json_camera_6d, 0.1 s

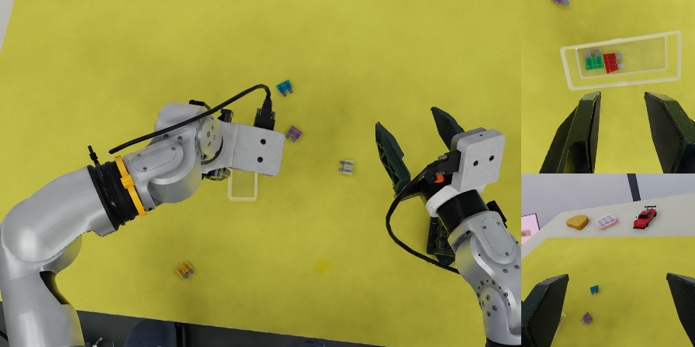R 167 -56 863, -40 -83 39, 89 -25 37, 72. L -44 -19 954, 21 14 97, -16 98 -11, 31. Camera 992, 0 -21 -98
{"right": {"position": [0.167, -0.056, 0.863], "rotation": [0.212, -0.498, -0.841, 0.892, -0.253, 0.375], "gripper": 0.072}, "left": {"position": [-0.044, -0.019, 0.954], "rotation": [0.964, 0.136, -0.229, -0.165, 0.980, -0.109], "gripper": 0.031}}

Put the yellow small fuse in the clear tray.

{"right": {"position": [0.167, -0.056, 0.863], "rotation": [0.213, -0.499, -0.840, 0.891, -0.254, 0.376], "gripper": 0.072}, "left": {"position": [-0.057, 0.021, 0.957], "rotation": [0.894, 0.286, -0.345, -0.355, 0.922, -0.153], "gripper": 0.031}}
